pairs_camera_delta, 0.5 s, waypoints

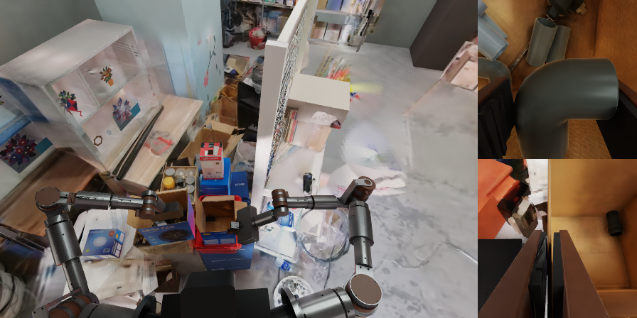R -37 327 1050, -71 43 55, -3 -81 59, 3. L -326 299 1147, 10 55 83, 98 -18 0, 44. Camera 1453, 0 -62 -78

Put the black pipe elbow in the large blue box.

R: position x=-1 y=+0 z=-2 rotation rx=+0.3 ry=+0.0 rz=+0.0 grip=-3 | L: position x=-3 y=+57 z=+66 rotation rx=-0.4 ry=-0.1 rz=+0.8 grip=-44
